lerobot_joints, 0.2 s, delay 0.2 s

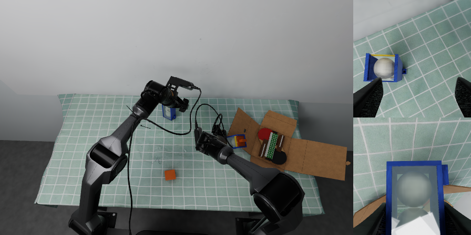R joints 39 100 -64 -40 67 -33, 321 -201 126, 32 -50 -81, 95 12 30, 52. L joints -28 127 -123 -4 61 -5, 476 10 199, 44 -26 -86, -42 -91 5, 78. Camera -7 -4 911, 50 1 -87, 3 -100 0
{"right_j1.pos": 38.9, "right_j2.pos": 100.0, "right_j3.pos": -64.3, "right_j4.pos": -39.8, "right_j5.pos": 66.9, "right_j6.pos": -32.6, "right_grip.pos": 52, "left_j1.pos": -27.7, "left_j2.pos": 126.7, "left_j3.pos": -123.3, "left_j4.pos": -3.8, "left_j5.pos": 61.3, "left_j6.pos": -5.1, "left_grip.pos": 79}

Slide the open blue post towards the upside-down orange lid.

{"right_j1.pos": 31.7, "right_j2.pos": 94.4, "right_j3.pos": -62.9, "right_j4.pos": -30.1, "right_j5.pos": 67.4, "right_j6.pos": -25.2, "right_grip.pos": 11, "left_j1.pos": -23.0, "left_j2.pos": 125.7, "left_j3.pos": -115.4, "left_j4.pos": -5.3, "left_j5.pos": 55.4, "left_j6.pos": 2.7, "left_grip.pos": 80}
